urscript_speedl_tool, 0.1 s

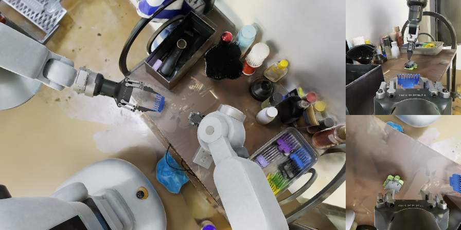R 93 900 153, -4 96 26, -89 -15 42, 62. L -53 904 213, 94 23 -24, -28 14 -95, 50. Camera 962, 0 98 19, 100 0 0

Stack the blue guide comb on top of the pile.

speedl(in_tool([0.010, 0.045, 0.031, -0.24, -0.14, -0.65]), a=5) # right
rq_move(101) # right
speedl(in_tool([0.000, 0.000, 0.000, 0.00, 0.00, 0.00]), a=5) # left
rq_move(161) # left
